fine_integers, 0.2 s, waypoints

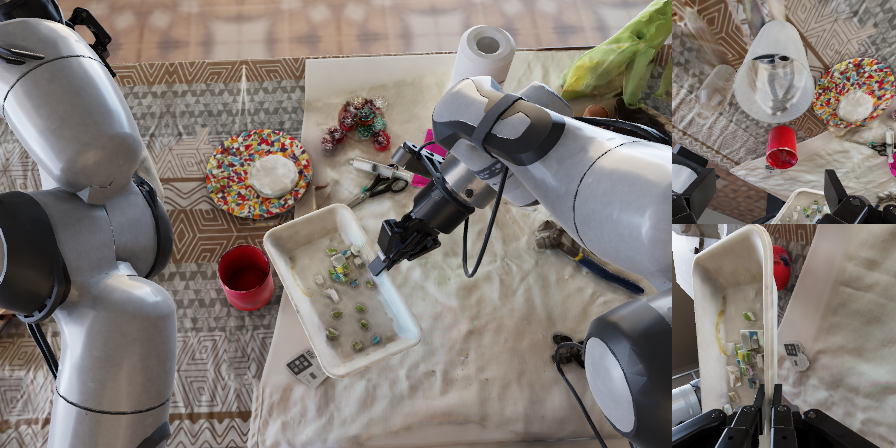R 386 -42 176, -37 64 -67, 17 -66 -73, 8. L 614 380 324, -31 -35 -88, 73 -68 1, 88. Camera -16 44 1112, 45 -2 -89, -5 -100 0
38585,-4199,17632,-22950,-3970,3592,839,61422,38040,32379,26302,11371,-6493,8837

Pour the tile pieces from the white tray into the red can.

38405,-2725,17019,-23218,-4567,4684,0,61423,38043,32380,26319,11378,-6499,8796
